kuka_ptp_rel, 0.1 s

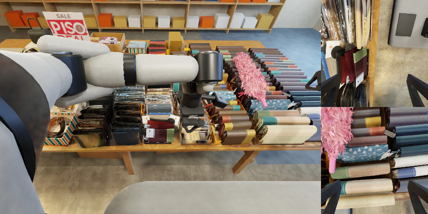R joints -3 57 35 -109 32 81 -33, 504 -523 267, 58 -4 -82, -6 -100 0, 89. L joints -64 17 -73 -110 14 86 -49, 409 -37 193, 0 0 -100, -100 -6 0, 89. Torso joints 658. Base. Camera 64 62 625, 68 -1 -73, 0 -100 1

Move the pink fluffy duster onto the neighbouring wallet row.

L: GRIP(88.9)
SET_base({forward 4.3, left 2.5, turn_left 0.00})
